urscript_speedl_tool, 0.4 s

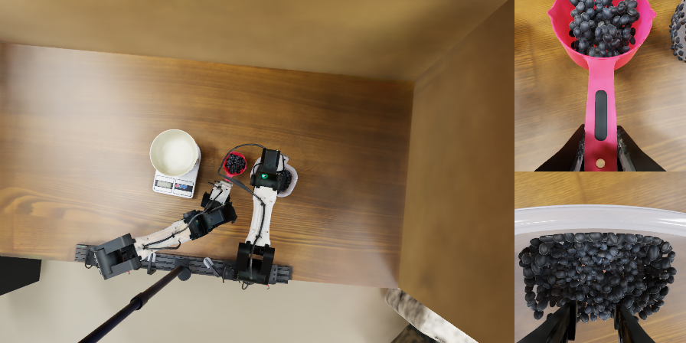R 50 1275 69, 13 99 10, 89 -7 -44, 26. L -123 1303 28, 24 75 62, 93 2 -38, 20. Camera 1342, 0 100 7, 100 0 0

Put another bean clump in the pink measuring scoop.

speedl(in_tool([-0.001, 0.005, 0.010, -0.01, -0.02, 0.00]), a=5) # right
rq_move(180) # right
speedl(in_tool([0.000, 0.000, 0.000, 0.00, 0.00, 0.00]), a=5) # left
rq_move(255) # left
